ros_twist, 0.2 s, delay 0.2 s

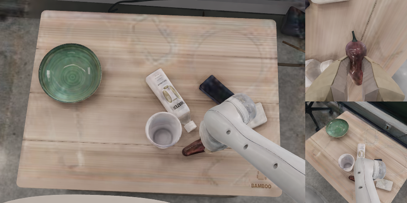R 405 -218 47, -5 12 -99, -96 -28 1, 37. Camera 157 -54 1339, 28 0 -96, 0 -100 0

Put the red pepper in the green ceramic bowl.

twist: {linear: {x: 0.017, y: 0.017, z: 0.265}, angular: {x: 0.00, y: 0.00, z: 0.00}}
gripper: {position: 0.000}
